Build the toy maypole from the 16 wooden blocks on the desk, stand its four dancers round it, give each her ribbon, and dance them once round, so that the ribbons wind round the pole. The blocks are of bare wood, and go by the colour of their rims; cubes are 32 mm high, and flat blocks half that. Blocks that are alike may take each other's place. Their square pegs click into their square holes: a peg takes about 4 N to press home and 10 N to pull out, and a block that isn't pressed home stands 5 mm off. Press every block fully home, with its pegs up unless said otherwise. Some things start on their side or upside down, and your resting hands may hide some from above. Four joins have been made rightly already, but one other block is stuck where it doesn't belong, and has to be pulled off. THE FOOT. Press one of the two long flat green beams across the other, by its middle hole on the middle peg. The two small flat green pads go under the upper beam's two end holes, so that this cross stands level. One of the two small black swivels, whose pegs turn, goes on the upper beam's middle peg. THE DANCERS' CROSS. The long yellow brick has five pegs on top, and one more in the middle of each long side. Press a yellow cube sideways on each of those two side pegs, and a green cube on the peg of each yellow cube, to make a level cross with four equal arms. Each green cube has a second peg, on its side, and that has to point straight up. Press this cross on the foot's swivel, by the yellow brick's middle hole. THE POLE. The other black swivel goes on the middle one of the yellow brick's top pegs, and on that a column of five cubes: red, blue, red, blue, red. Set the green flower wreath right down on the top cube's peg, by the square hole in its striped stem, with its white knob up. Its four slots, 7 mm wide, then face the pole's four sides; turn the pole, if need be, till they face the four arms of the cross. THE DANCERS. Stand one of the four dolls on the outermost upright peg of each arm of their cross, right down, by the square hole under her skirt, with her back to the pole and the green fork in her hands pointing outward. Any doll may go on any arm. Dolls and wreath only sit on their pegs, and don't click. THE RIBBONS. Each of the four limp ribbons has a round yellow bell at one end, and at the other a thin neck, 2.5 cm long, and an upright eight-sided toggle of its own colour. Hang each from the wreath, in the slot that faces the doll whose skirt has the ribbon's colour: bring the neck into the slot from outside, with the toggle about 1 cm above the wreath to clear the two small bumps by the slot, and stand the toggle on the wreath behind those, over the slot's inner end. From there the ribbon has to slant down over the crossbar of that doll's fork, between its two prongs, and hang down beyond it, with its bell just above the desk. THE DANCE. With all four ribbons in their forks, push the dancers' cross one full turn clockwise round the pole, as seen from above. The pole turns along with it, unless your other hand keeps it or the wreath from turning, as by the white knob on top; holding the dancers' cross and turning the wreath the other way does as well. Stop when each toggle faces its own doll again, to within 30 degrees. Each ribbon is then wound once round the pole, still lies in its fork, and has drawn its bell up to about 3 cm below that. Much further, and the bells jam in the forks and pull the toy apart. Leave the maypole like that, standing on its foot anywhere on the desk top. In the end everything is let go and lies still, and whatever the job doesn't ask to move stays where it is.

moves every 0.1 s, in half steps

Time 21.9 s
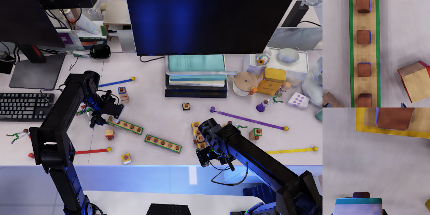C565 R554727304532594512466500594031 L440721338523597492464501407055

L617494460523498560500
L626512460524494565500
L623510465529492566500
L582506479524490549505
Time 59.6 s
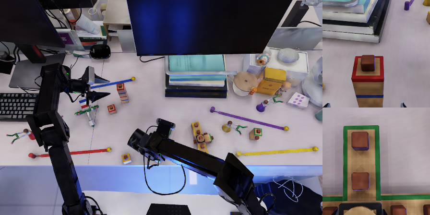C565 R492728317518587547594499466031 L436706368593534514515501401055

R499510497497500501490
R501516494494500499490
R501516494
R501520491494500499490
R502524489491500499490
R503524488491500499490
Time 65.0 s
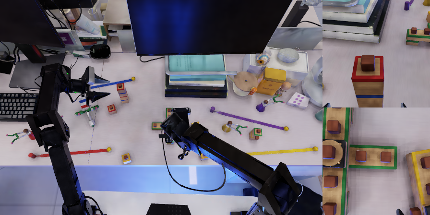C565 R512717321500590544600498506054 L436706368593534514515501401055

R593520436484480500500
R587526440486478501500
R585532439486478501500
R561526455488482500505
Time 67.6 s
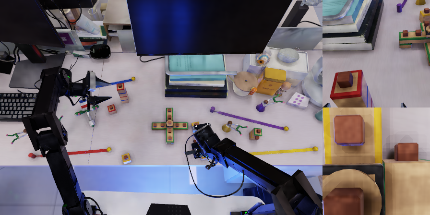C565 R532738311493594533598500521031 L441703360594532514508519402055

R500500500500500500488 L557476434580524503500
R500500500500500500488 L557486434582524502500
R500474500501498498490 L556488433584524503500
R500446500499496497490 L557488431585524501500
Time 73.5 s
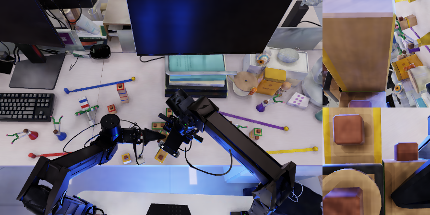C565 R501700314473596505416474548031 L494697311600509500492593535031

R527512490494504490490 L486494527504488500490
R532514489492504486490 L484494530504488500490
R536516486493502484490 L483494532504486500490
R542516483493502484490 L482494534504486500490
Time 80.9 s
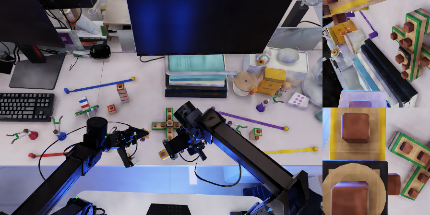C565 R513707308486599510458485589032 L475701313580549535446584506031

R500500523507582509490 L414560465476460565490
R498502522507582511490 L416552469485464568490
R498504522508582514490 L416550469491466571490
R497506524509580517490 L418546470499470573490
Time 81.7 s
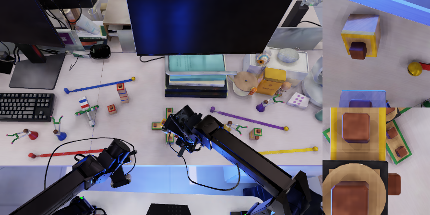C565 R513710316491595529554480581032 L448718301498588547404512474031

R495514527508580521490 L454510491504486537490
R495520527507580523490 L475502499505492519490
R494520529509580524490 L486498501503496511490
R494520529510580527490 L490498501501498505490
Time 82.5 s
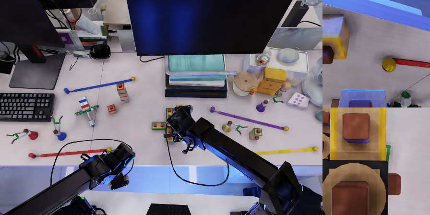C565 R512718323498592539599497514032 L444719300485587548405501470031

R499498509505510503490
R500496507504504500490
R500496507
R500496507
R500494507
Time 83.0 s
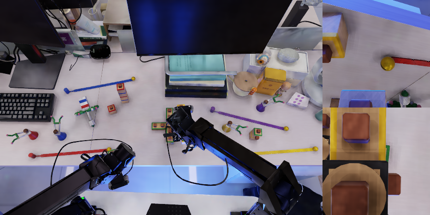C565 R512718323498592540599497511032 L443719300485586548405500469031

R499496506
R500496504
hold
hold
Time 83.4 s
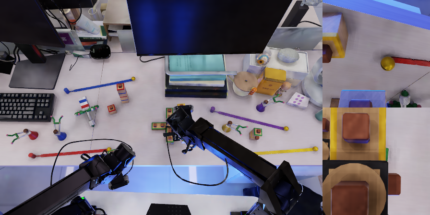C565 R512718324499591541599497511032 L443719300485586548405500469031

hold
R482500508500504500490
R464502514500506500490
R438510519500512500490
R424514523498516499490
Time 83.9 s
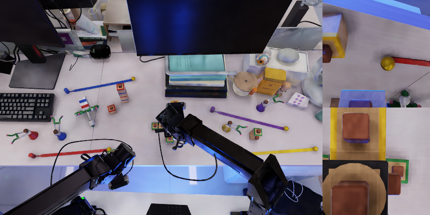C565 R503718328500591542600497506032 L443719300485586548405500469031

R450522514498512499490
R485528503498506496490
R504518500
R506508501
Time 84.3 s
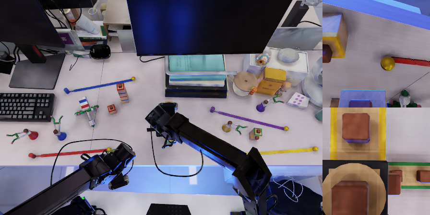C565 R498722329502591541600496503032 L443719300485586548405500469031

R503502502
R503502502
R504502500
R504500500
R504502500
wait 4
R501504498
R504506498
R501504498
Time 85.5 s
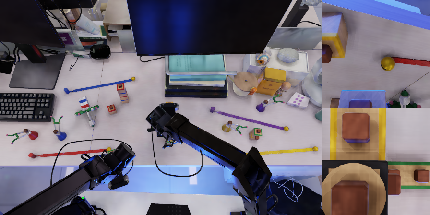C565 R499723329503591541600496502032 L443719300485586548405500469031

hold
R499506502
R499514502
R499510502
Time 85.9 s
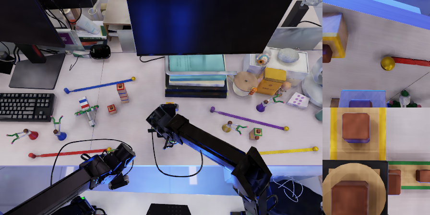C565 R499724329503591541600496502032 L443719300485586548405500469031

R499504502
R499510497497500501490
R500516496
R501518494496500500490
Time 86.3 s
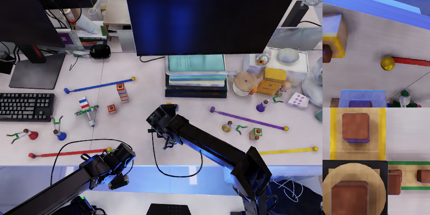C565 R499725329503591541600496502032 L443719300485586548405500469031

R502522492494500499490
R503524490492500498490
R504528489490498497490
R505524487492498498490
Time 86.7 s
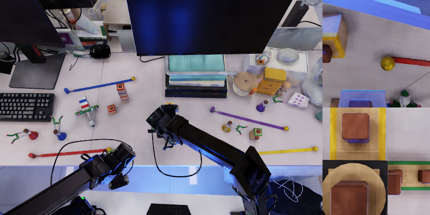C565 R499726329503591541600496502032 L443719300485586548405500469031

R504522486492498498490
R503522488491498499490
R503524488489498498490
R501524487489498498490
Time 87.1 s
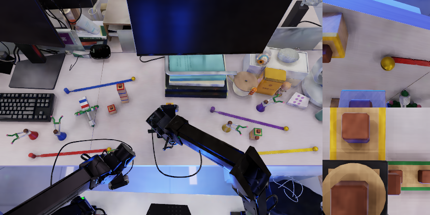C565 R499726329503591542600495502032 L443719300485586548405500469031

R502522485491498499490
R504522486491498499490
R503524488491498499490
R501522487489498498490
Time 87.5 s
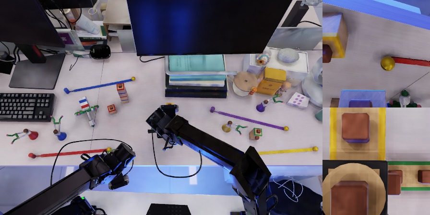C565 R499726329503591542600496502032 L443719300485586548405500469031

R501522487489498498490
R500510493495500501524
R496498500500500504524
R495498501501500503517
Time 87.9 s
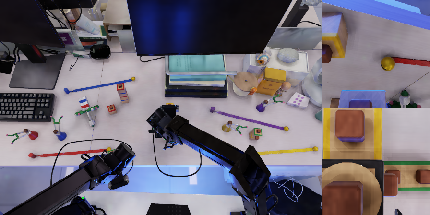C565 R499727329504591541600495501053 L443719300485586548405500469031

R493496500
R495472488
R495448476
R500412456498504503500
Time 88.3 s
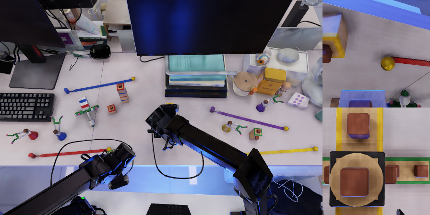C565 R499720327503591542600496501055 L443719300485586548405500469031

R507390444497510505500
R534428458496536514500 L513504501
R558478476496560523500 L528508500
R572508489495572527500 L547516502
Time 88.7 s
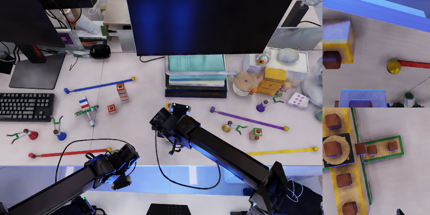C565 R506709321505591541597506476055 L447720300484586548404499470031

R571508493497574533500 L560522505501500498490
R566502495501574538500 L541524506
R566504495501574538500 L516522505
R567504493499572537500 L502512501
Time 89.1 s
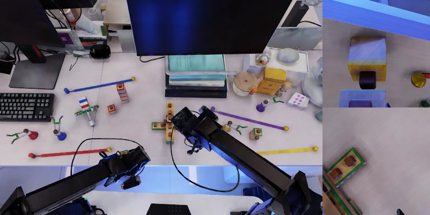C565 R521709320506591540571524434055 L454724301485586548404500471031

R569504494499572537500 L498506499
R568504496499572537500
R568506496501572538500
R567506493501572538500
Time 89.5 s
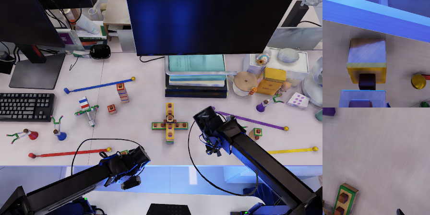C565 R536710320505592539526537411055 L454725301485586548404500471031

R566504495501572538500
R568502496502572536500
R568504496504570537500
R568504496504570537500
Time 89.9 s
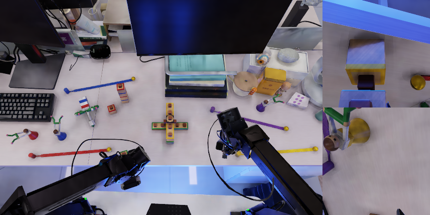C565 R551710319505591540474540412055 L453725301485586548404500471031

R568502496505570538500
R568502496505570538500
R568502496505570538500
R565502496505570538500
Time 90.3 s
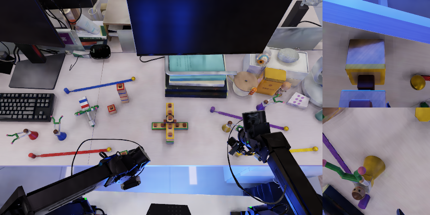C565 R566710318505590543429533438055 L453725301485586548404500471031

R565504496508568537500
R564508498508568537500
R564510498510568538500
R558522500511568541500
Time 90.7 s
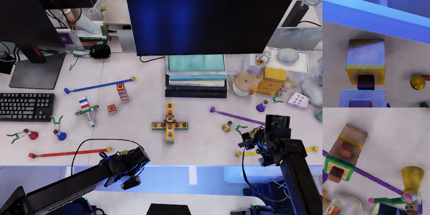C565 R581712317507589546404518479055 L453725301485586548404500471031

R553530501512566542500
R533526503511548532500
R516518505508530521500
R501510505505512512500
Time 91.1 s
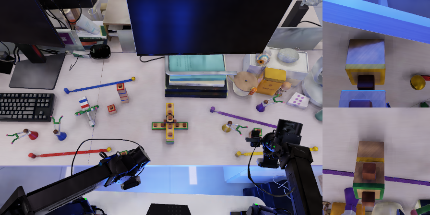C565 R588716317508587549401504510055 L453725301485586548404500471031

R495506504502502508500
R492504502501498505500
R490504501500498504500
R490502501
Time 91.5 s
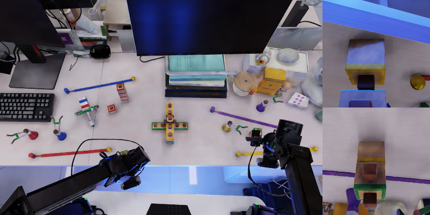C565 R589716317508587549401502511055 L453725301485586548404500471031

R493502500
R493502500
R496502500
hold
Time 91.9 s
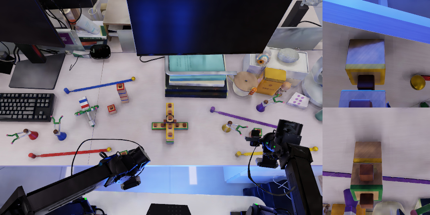C565 R588716317506587549401501510055 L453725301485586548404500471031

hold
hold
R499514509 L500506500
R499528518499502502500 L499512502
R500548532 L499514502
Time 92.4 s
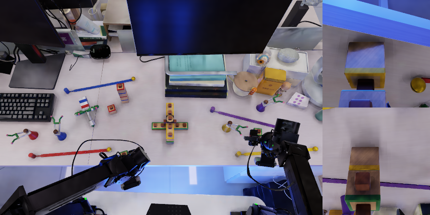C565 R587721319505588548401500510055 L453726301485586548404500470031

R502562543503504499500 L499514502
R506548536505504499500 L502508501
R508526526506504497500 L502504501
R507508516 L499508497497502501490
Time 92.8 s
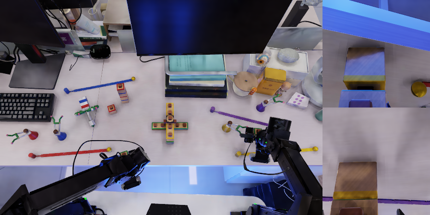C565 R588729325505587549401499512055 L453727301485586549405501470031

R503502506 L500514493495502501490
L499518490493502500490
L497522485490502501490
L497526482487504502490
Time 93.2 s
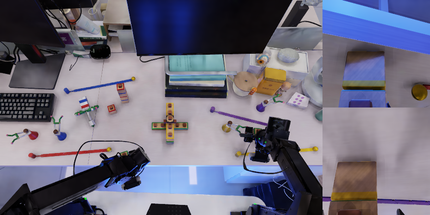C565 R588729325506587549401500512055 L453728301485586549405500470031

R504500500 L496528479486504501490
L497524482487504502490
L498522483488502500490
L497522482488502500490
L497522482488502500490
L497524482487502502490
L497522482487502502490
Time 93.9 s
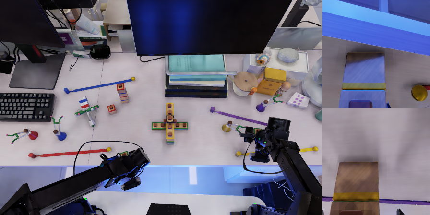C565 R588729325506587549401500512055 L453729301485586549404500471031

L497522482487502499490
L497522482487502499490
L498524480487502499490
L498524480486502501490
L498522483486502501490
R500500500500500500463 L500496488491502499490
R499500502500500500463 L501468494494500499490
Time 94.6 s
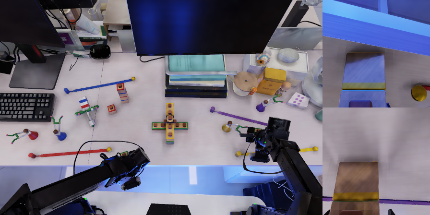C565 R588729325506587549401500512036 L453728300485587547404499471031

R499500502500500500477 L510452511485486482490
R500500500499500502488 L523442537478470466490
R500500500499500502488 L531466542466462452490
R499500502500500500488 L534490536457460447490
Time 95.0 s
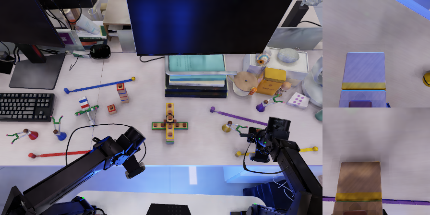C565 R588729325506587549401500512031 L457719308497594533414514451031

R498472503500496500490 L536502533455460443490
R498442503501494498490 L542500534456460441490
R485412526511470486490 L544498535457460440490
R475402543519446472490 L546496536458460438490
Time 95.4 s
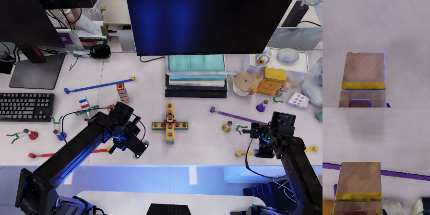C565 R588720327506585552400503507031 L462719316521597512436523427031

R465406551521430464490 L547496539458460438490
R465414551521426461490 L549494543459460436490
R460432544522426459490 L551496547460460434490
R457444537523426458490 L550496548461460433490
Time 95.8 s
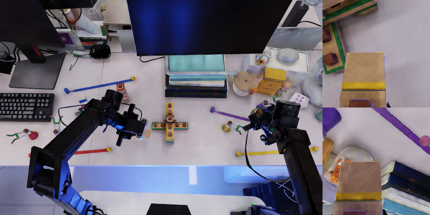C565 R581703338497575566413531461031 L469721325557582499472518406031

R456458532524426456490 L551504551462462431490
R455460529526426455490 L552508554464464428490
R453468525525426454490 L541504540473476443490
R451470524527426453490 L530496524482486459490
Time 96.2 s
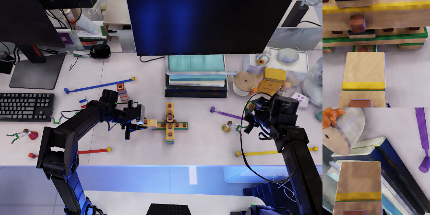C565 R573697342485568571449556435031 L475726334581559500498503400031

R451472524527426453490 L519486511492494474490
R452472523527426453490 L512486503497500485490
R452472523527426453490 L508488498499502490490
R450472522526426455490 L508488498498502492490
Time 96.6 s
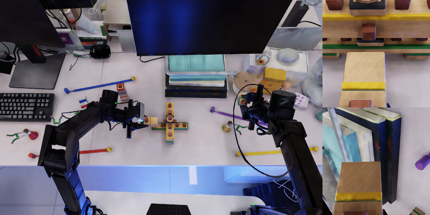C565 R564693346470564571499574433031 L476725336584554501501501400031

R450476517526426455490 L508488498498502492490
R450480514526426455490 L506490497498504492490
R450488510530428457490 L505492499500502493490
R448492506533426459490 L504494498
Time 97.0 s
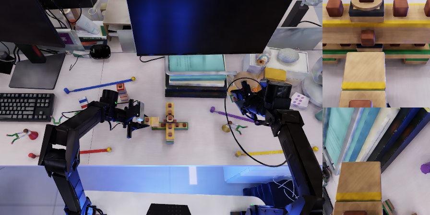C565 R556691349457563564545577455031 L477724335586552500500500400031

R447500504538426462490
R448504502544426465490
R447510499548428470490
R446512496550428474490
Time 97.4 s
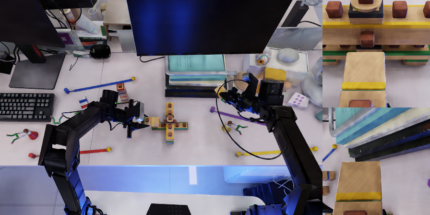C565 R547694349443559556572570500031 L477724335586551500500500400031

R445516495550426474490
R447518495552426475490
R447518492551426477490
R447514492553426478490
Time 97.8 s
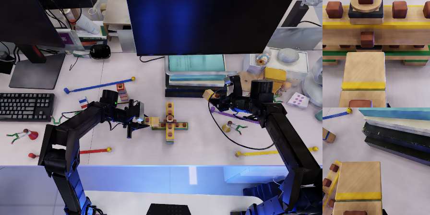C565 R538699349429555544570551550031 L477724335586551500500500400031

R446518489553426478490
R446524485552426479490
R447536476550426483490
R448548467547424488490
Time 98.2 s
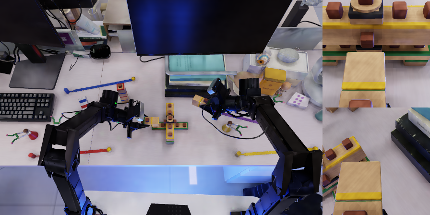C565 R529707346421556526544522587031 L477724335586551500500500400031

R449576449543424498490
R450598436541426506490
R463576445529446510490
R473544463520464509490
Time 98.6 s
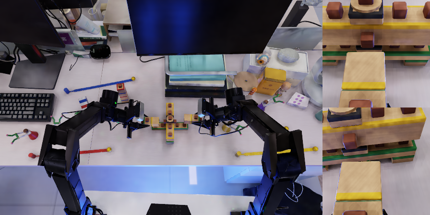C565 R522724337416554504507503600031 L477724335586551500500500400031

R484506484513480510490
R490496489505490508490
R492490493500496507490
R493490496500498507490
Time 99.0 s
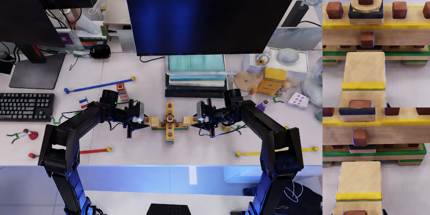C565 R522725336415553502502499600031 L477724335586551500500500400031

R493490496500498507490
R492490493498498508490
R494492494497498505490
R498496496
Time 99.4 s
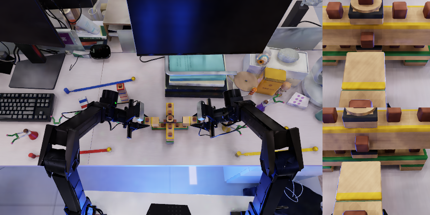C565 R521724335414551501501500600031 L477724335586551500500500400031

hold
hold
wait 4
R491500499 L504500500
R484498500 L511498502
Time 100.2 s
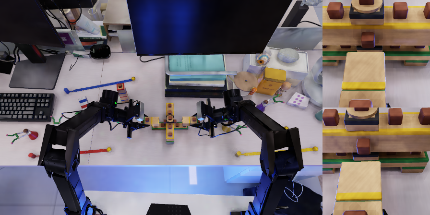C565 R520724335414550501500500600031 L478724335586551500500500400031

R481498500 L512498500
R484500500 L512498500
R486500501 L511500502
R486500501 L511500502501502503490
